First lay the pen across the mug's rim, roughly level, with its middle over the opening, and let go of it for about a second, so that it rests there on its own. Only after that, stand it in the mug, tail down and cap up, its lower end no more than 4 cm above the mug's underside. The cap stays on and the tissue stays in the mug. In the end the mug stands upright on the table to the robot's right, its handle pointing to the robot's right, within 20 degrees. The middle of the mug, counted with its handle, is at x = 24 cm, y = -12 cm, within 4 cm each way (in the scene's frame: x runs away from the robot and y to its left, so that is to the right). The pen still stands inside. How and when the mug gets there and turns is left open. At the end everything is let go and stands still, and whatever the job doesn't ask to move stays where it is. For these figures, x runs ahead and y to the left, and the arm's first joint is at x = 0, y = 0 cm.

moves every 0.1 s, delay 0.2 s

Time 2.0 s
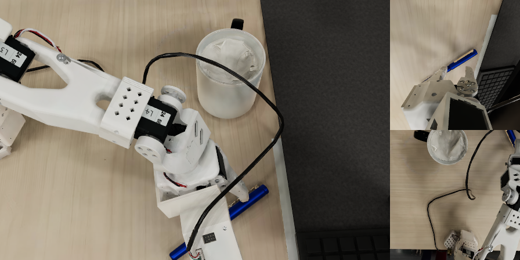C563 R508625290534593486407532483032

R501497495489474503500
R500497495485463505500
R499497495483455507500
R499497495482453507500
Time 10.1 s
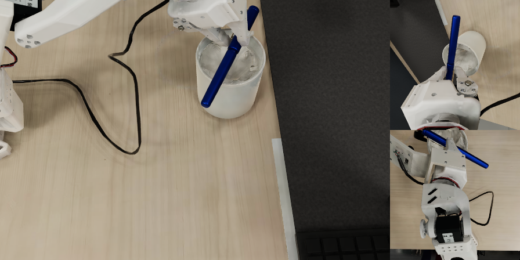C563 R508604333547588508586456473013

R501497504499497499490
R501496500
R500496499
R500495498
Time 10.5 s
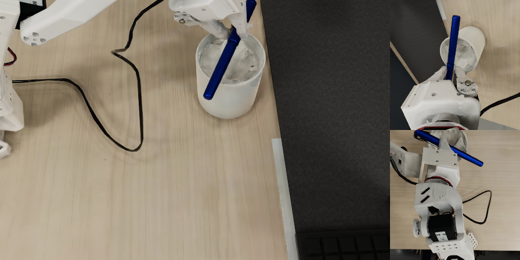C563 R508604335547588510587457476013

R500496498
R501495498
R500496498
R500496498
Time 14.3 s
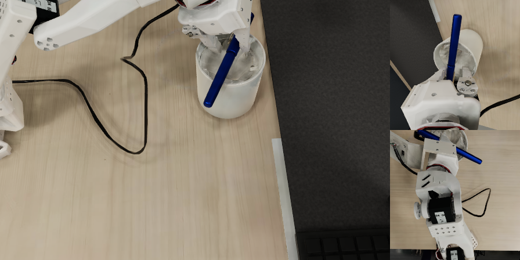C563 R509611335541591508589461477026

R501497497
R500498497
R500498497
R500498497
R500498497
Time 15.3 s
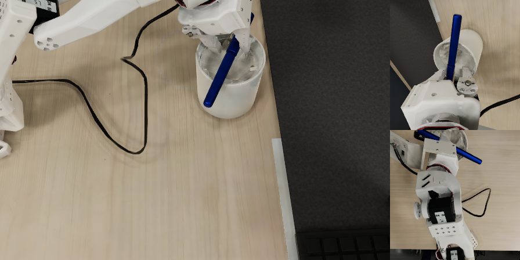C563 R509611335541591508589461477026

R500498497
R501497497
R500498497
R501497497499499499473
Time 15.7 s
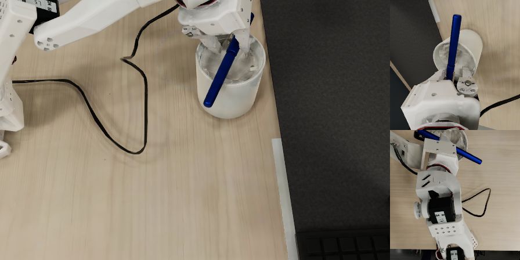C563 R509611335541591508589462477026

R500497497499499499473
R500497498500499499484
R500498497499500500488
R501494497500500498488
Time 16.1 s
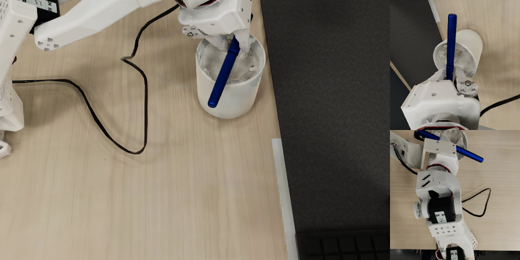C563 R509611335541591508589462477012

R501488499501501495488
R502483502505504491490
R503480505508507488490
R504482506510509488490
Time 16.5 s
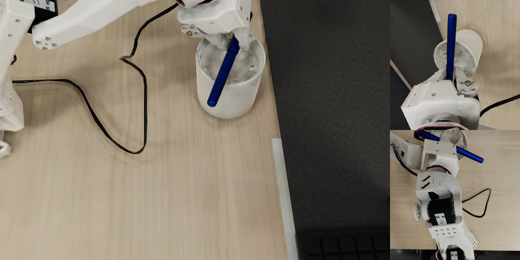C563 R509608335546588509587458474012

R505484506511510489490
R507484503511510488490
R509483502512510488490
R508483499512511488490
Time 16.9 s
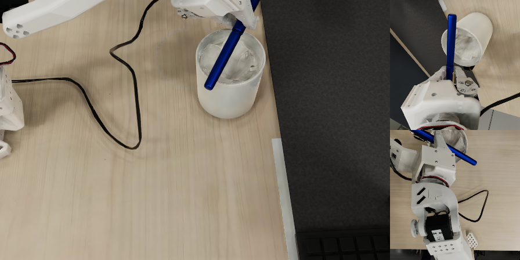C563 R512602339561578515574450455012

R508483497512510487490
R507483495513510487490
R506483495513510488490
R505483495513509488490
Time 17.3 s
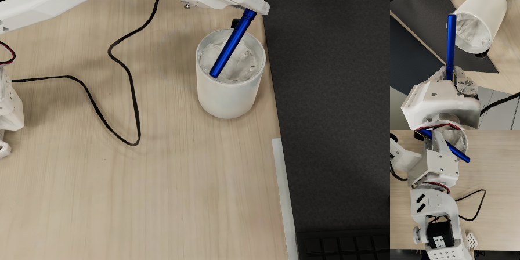C563 R515597340575563518558449436012

R504483495514509487490
R502485494514508488490
R501487492514508489490
R501487492515508488490
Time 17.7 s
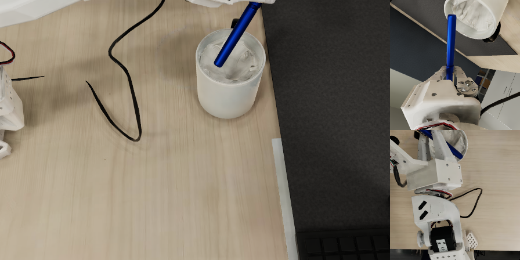C563 R517591340586547521543456421012

R500488492515507488490
R499490492514506488490
R498490491514506488490
R496491491515505488490
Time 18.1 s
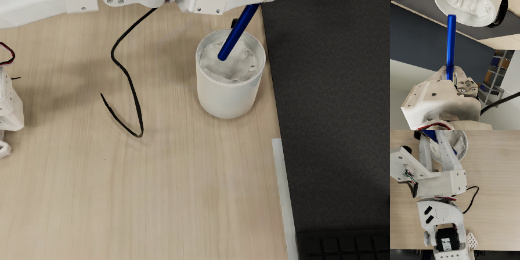C563 R517588338594528521529470409012

R496492490515505488490
R496494491515504488490
R495494491515503488490
R496495492511503490490
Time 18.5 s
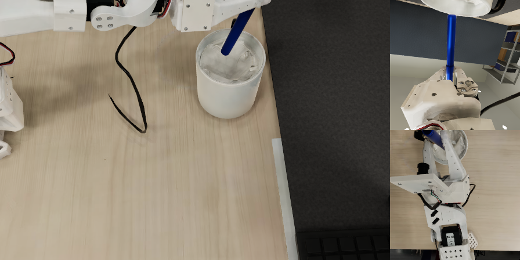C563 R515586337598508521521488403012

R497495492507502493490
R498496496503501496490
R499498499
R500496499
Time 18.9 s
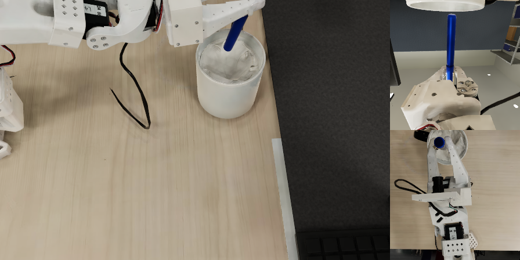C563 R514586335598497520520499402012

R500496498
R500496497
R500496497
R500496497
R500496497
R500496497
R500496497
R500496497
R500496497
R500495496
R500495496
R500496497
R500495497
R500496497
R500503497
R500509497
R501520497
R502524497
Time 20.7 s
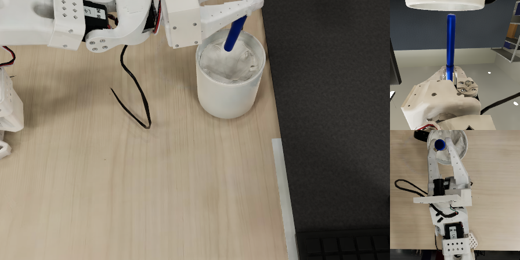C563 R514587335598495520520499402012

R501522497500501500490
R501512496
R501509497
R501508497
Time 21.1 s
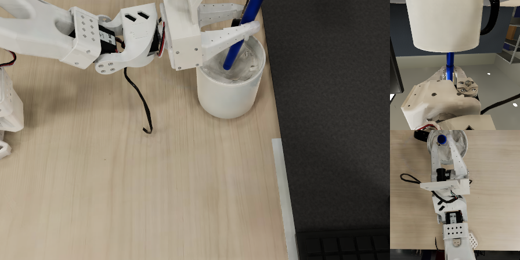C563 R514596336598496520520499402012

R501508498
R501506498
R501504497
R500503498
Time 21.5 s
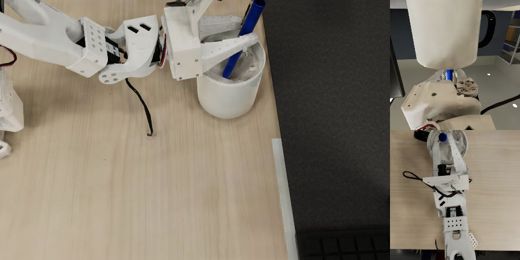C563 R514601336598496520520499402012

R501503497
R501505497
R501502497
R501500497499501499515
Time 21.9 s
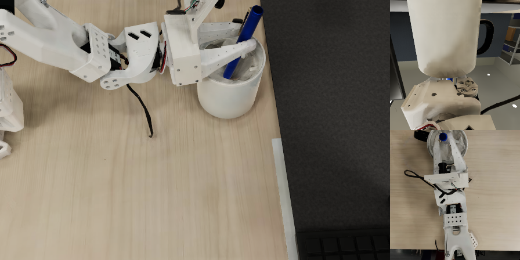C563 R514603336598495520520499402012

R502500498499501500515
R501500497500501500513
R501501497
R501501497
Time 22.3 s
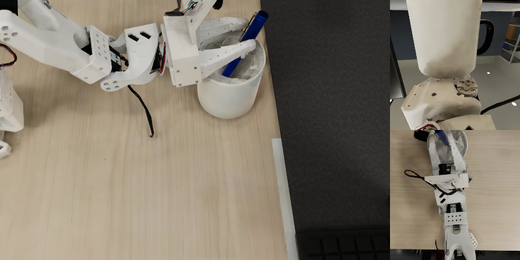C563 R514603336598494520520499402025

R501501497
R501501498
R502500498
R502501497
R501501496
R501501497
R501501497
R501500498
R501500497
R501501497
R498499497497501503500
R495498496494501506500
R490495495490501509500
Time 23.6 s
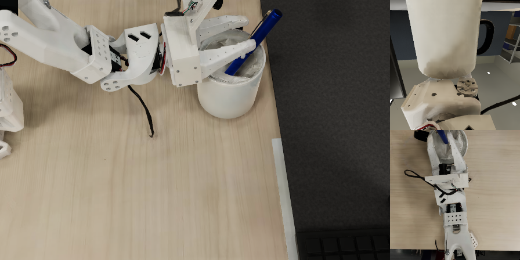C563 R514603336598496520520499402025

R487491494487501511500
R489493495485500512500
R492497496484499511500
R494498497484498511500
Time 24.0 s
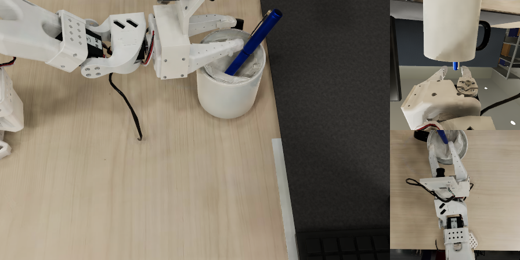C563 R509602334597516520521489403025

R496497498485497510500
R497494498485496509500
R497495498485496510500
R497493498486495509500
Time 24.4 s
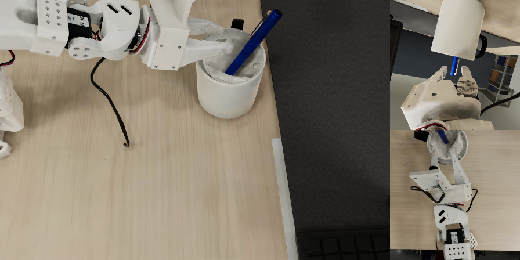C563 R506604334590539518530473408025

R497493499486494509500
R497493499486493509500
R497495499486492509500
R497497498486492510500
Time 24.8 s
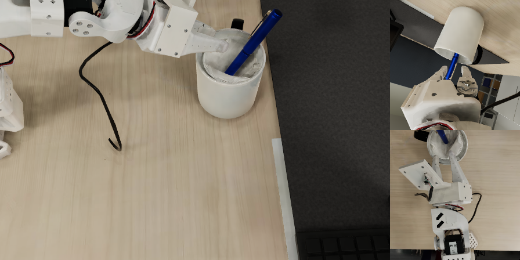C563 R504603334581556516543462418025

R497497499487491510500
R497498498488491510500
R496499499488490510500
R496499499488489510500
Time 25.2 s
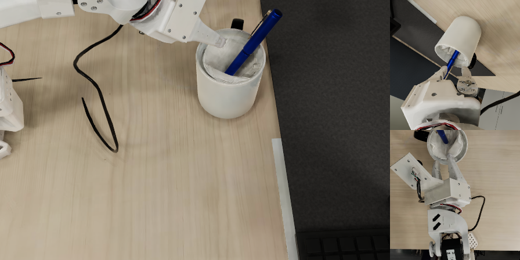C563 R502604333568572514559458431025

R496500499488488510500
R496501499489488510500
R496500498490488510500
R496500499490487510500
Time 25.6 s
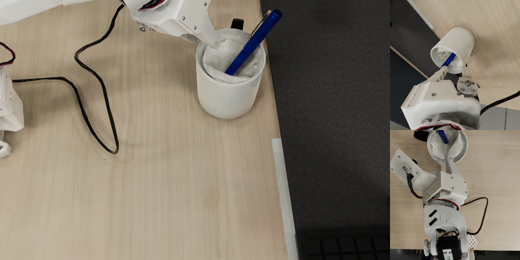C563 R500605333552585511576460449025

R497500499491487510500
R496500499492487510500
R496500499492486510500
R497500499495489507500
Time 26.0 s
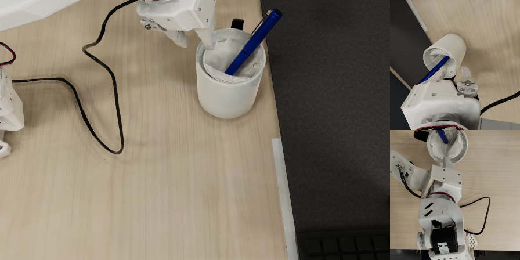C563 R498607333534594507590469468025

R499498499497493504500
R499497499498496502500
R501497499
R500497499
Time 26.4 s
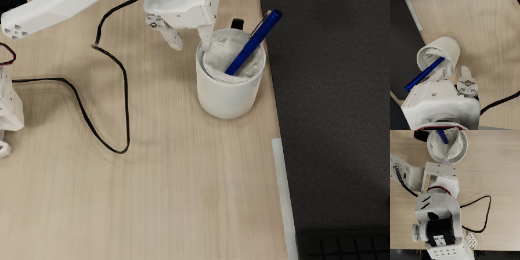C563 R497608333525597505595476479025

R500498498
R500498498
R500498498
R500498499
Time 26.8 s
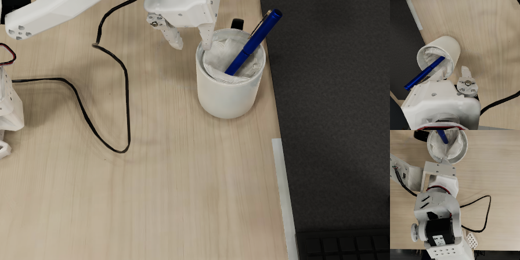C563 R497607334525597505595476479025

R500498498
R500498498
R500497498
R500498498
R500498498
R500497498
R500498499
R500502498499498501500
R500506498499498502500
R499513499498499506500
R499519498498499508500
R500517498498499507500
R501513498498499505500
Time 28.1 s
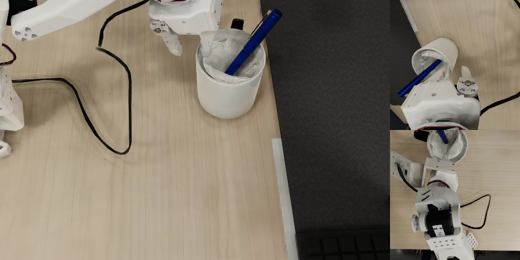C563 R496613333517599503597484480025

R501507499499499503500
R501502499
R501500498500499500474
R501499499500499500474
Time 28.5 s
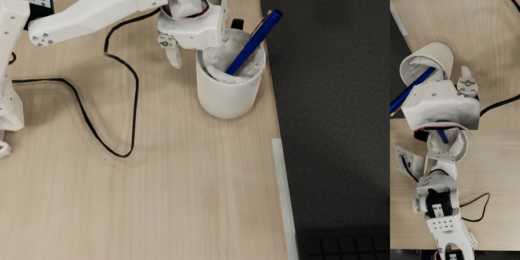C563 R496617333511599502597489480025

R500499499500499500484
R502497499500499498495
R502494498500499497495
R502489499501499496495
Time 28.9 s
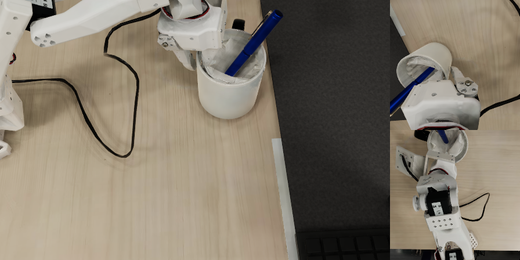C563 R496618333510600501598491480006

R501482499502501493495
R501475498503503490495
R502473499503504489495
R504474500504505488495
R504482500503503491495
R504486499502500493495
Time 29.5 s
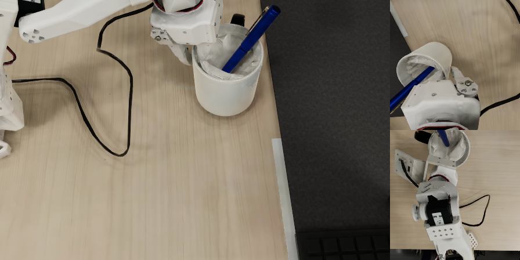C563 R495614333513599502596487476005

R504486500502500493495
R505487499502500493495
R504487499502500493495
R505487499502500493495
R505487499502500493495
R505487500502500493495
R505485500502499492495
R505486499502500493495
R505487500502499493495
R506487499502500492495
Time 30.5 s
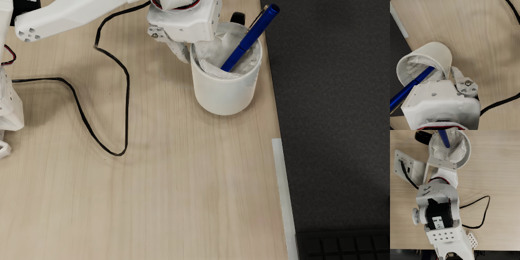C563 R494614333513599502596488475005

R505487499502500493495
R505487500502500492495
R505487500502503493495
R505487499503506493495
R504487498504513494495
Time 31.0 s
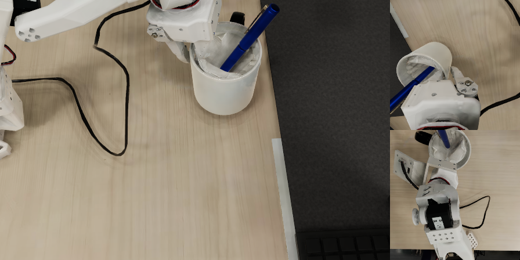C563 R494614333513599502596488474005

R504487497505519494495
R504487497505520494495
R504487497505519494495
R504486497505519494495
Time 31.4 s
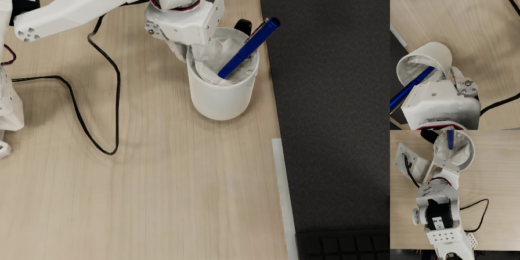C563 R494614333512599502588491453005

R505486497505520494495
R506487496505520493495
R505487495504519494495
R505487495504520494495
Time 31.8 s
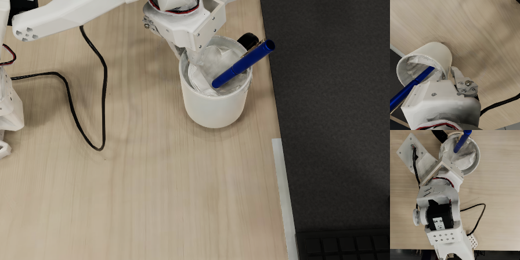C563 R494614333511599501571493430005

R506487495504520493495
R507487493504519493495
R507487493504519493495
R507487493504520493495
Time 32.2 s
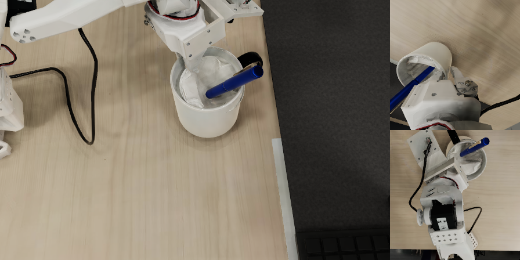C563 R495613332511599501545496411005

R508487493504520493495
R508486492504519493495
R508485492504519492495
R508485491504520492495
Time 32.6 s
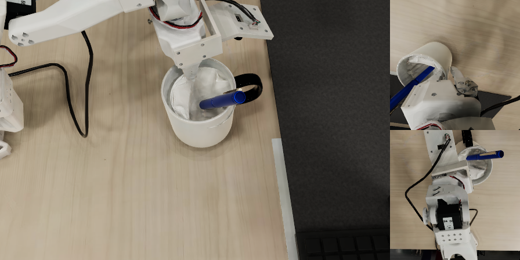C563 R496613330512599501522498402005

R508485490504520492495
R509484489504520491495
R508484490504519491495
R509483488504519491495
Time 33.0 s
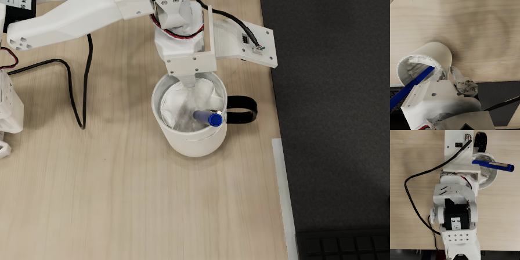C563 R497613327512599500493501400005

R508483487504520491495
R508483487504520491495
R507485488503519492495
R506485486503519491495
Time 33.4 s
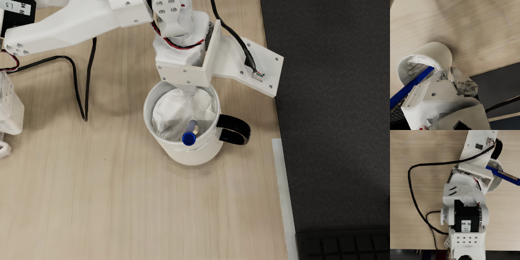C563 R499612323515599500465505407005

R506485485503520492495
R505486484503520493495
R505486484503519492495
R504487483503519493495
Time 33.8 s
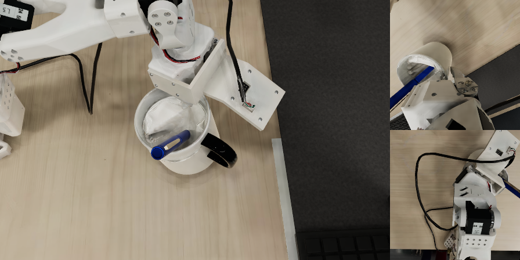C563 R501610318519598499440510421005

R503487483503520493495
R503486482503520493495
R502486482502519493495
R502486481502519492495
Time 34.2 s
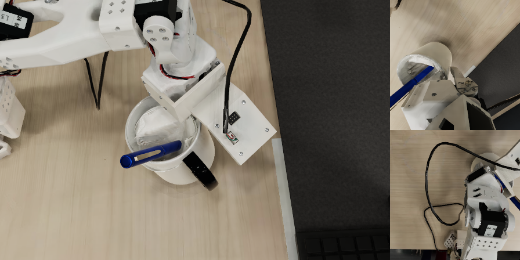C563 R501610313519598497420514441005

R501487482502519493495
R500487481502520493495
R499487480502520493495
R498487480502519493495
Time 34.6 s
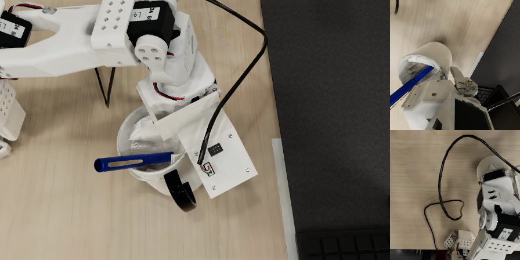C563 R501609306519598496407517467005

R498488480501519493495
R502493484501514495495
R505500487500508497495
R507504491500504498495
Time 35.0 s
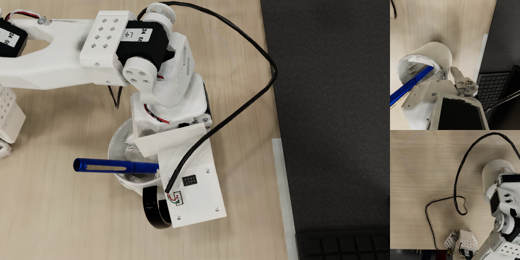C563 R500610300519598494402519492005

R506504493500502499495
R507500495
R504497495499500497495
R502499496499500499495
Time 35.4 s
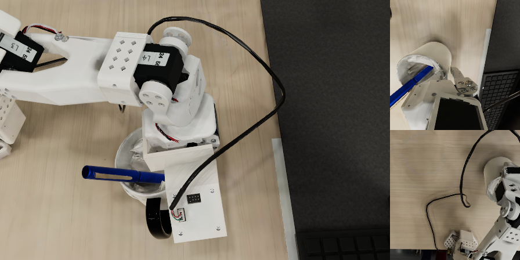C563 R502614298517598494402517494005

R501501495500501500495
R501502496500501500495
R500501496500500500495
R500502498500500501495
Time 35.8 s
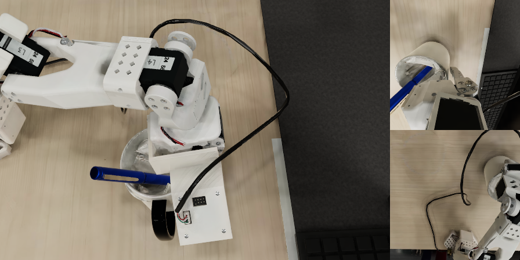C563 R503614298518598494402517494005

R500504501500499502495
R500502500
R498502499
R498502498
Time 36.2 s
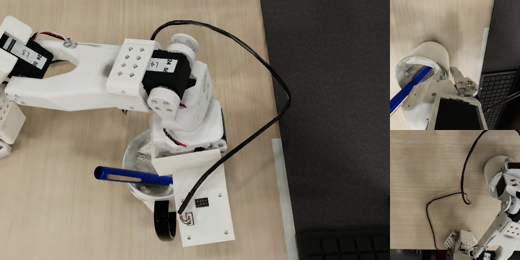C563 R503615298518598494402517494005

R498501498
R498500498
R498501497
R498500498
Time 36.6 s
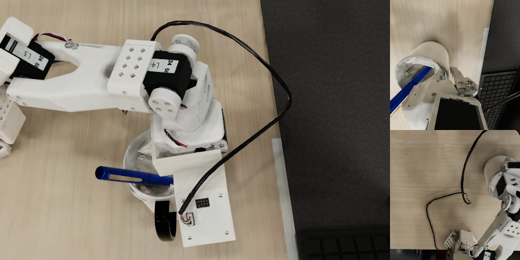C563 R503615298518598494402517494005

R498501498
R498501498
R498500498
R498501498
R498500498
R498501497
R498500498
R498500498500500501515
R498501498500500501515
R499501498500500501513
R498500498
R498491498499500498500
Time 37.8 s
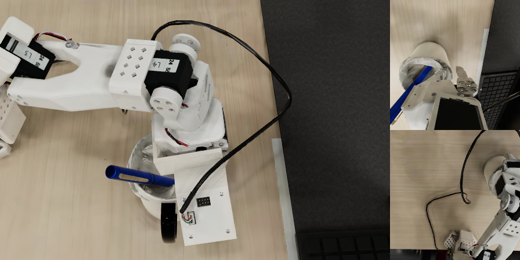C563 R503615298517598494402517493018

R499482497498500494500
R499472505497497490500
R498467512497494489500
R497477520498491493500
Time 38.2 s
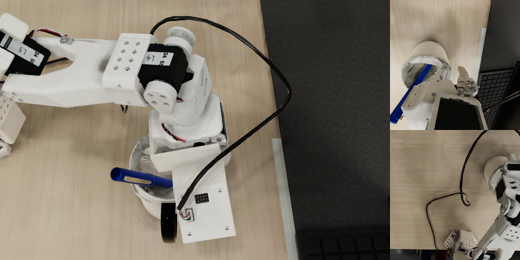C563 R503608299525596492403525492019

R497488524499490497500
R495495521500491500500
R497494515499493499500
R498495512499494499500
